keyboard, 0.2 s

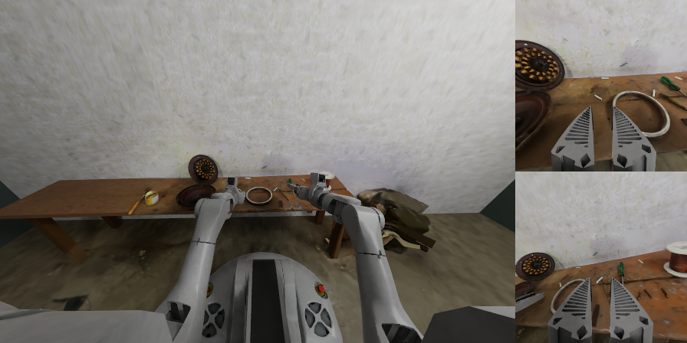R 189 461 636, -27 37 89, 94 29 17, 45. L -112 523 652, 5 53 85, 100 0 -5, 46. Base. Camera 594, 0 51 86, 100 1 0

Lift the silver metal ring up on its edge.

R> a4 r13 w5 q1 j8 L> d21 f12 w15 k3 q2
